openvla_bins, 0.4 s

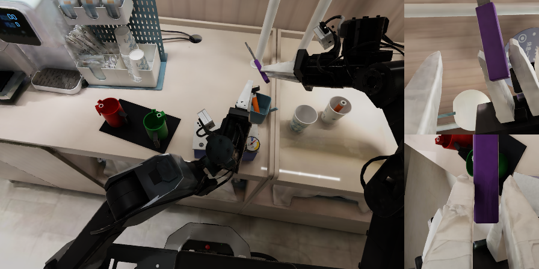R 159 -151 569, -76 -18 63, 59 22 78, 16. L 115 -102 582, 33 -92 19, -20 -27 -94, 61. Camera 762, 0 -45 -89

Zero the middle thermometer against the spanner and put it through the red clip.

128 128 128 128 128 128 0 129 139 127 140 85 165 161
